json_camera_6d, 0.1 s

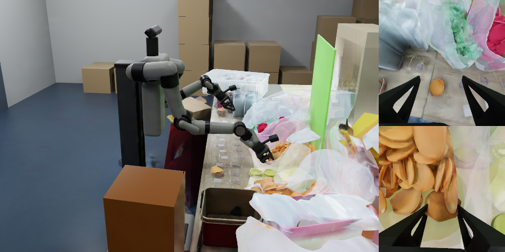R 420 179 1878, 71 67 23, -1 33 -94, 61. L 270 -119 2343, 70 65 29, 7 35 -94, 89. Base. Camera 833, 0 -94 -34
{"right": {"position": [0.420, 0.179, 1.878], "rotation": [0.706, -0.665, -0.243, -0.010, 0.334, -0.942], "gripper": 0.061}, "left": {"position": [0.270, -0.119, 2.343], "rotation": [0.709, -0.677, -0.197, 0.071, 0.346, -0.935], "gripper": 0.089}, "base": [0.000, 0.000, 0.000]}

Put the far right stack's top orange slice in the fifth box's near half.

{"right": {"position": [0.420, 0.179, 1.878], "rotation": [0.706, -0.665, -0.243, -0.011, 0.333, -0.943], "gripper": 0.055}, "left": {"position": [0.270, -0.119, 2.343], "rotation": [0.709, -0.677, -0.198, 0.070, 0.347, -0.935], "gripper": 0.089}, "base": [0.000, 0.000, -0.001]}
